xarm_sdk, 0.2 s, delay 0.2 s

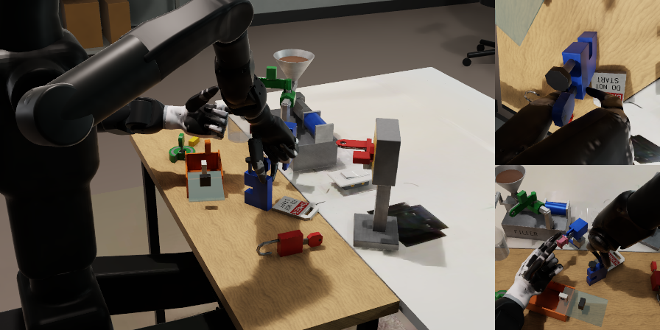R 437 -58 73, -17 -37 -91, 86 40 -32, 22, tips 14 89 169, 14 128 188, 6 91 124, -9 97 116, -31 110 118. L 410 70 223, 38 -66 65, 84 -5 -54, 75, tips -14 78 165, -14 168 169, -3 111 116, 11 112 111, 34 113 109. Camera -107 -1126 768, 37 79 -48, 91 -42 0
right.set_servo_cartesian([436.7, -57.5, 72.6, -160.4, 14.7, 119.9])
right.set_gripper_position(191)
right.move_thumb(14.5, 88.9, 168.9)
right.move_index(13.5, 128.2, 188.1)
right.move_middle(6.2, 91.4, 123.9)
right.move_ring(-8.5, 96.8, 116.2)
right.move_little(-30.5, 110.4, 118.3)
left.set_servo_cartesian([410.1, 70.3, 222.8, -39.6, 32.3, -117.2])
left.set_gripper_position(669)
left.move_thumb(-14.2, 78.2, 164.5)
left.move_index(-13.9, 167.9, 169.1)
left.move_middle(-3.3, 110.5, 115.8)
left.move_ring(10.9, 112.0, 110.9)
left.move_little(34.5, 113.5, 109.3)

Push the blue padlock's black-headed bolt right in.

right.set_servo_cartesian([437.7, -56.7, 81.9, -160.7, 14.6, 119.7])
right.set_gripper_position(0)
left.set_servo_cartesian([410.1, 70.2, 222.8, -39.6, 32.3, -117.3])
left.set_gripper_position(697)
left.move_thumb(-14.1, 79.0, 164.6)
left.move_index(-13.8, 167.1, 169.2)
